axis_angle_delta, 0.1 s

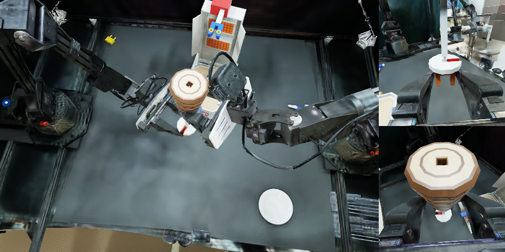R -48 37 300, 39 82 -42, 90 -44 -2, 57. L -44 50 144, -49 -87 0, -87 49 1, 34. Camera -305 21 802, 38 2 -93, 9 -100 1

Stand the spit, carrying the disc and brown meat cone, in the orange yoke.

right position: 0.0 0.0 -0.7; rotation: -0.82 -0.52 0.23 0.3; gripper: 1.7
left position: 0.0 0.0 0.0; rotation: 0.27 0.66 0.70 0.1; gripper: 0.0
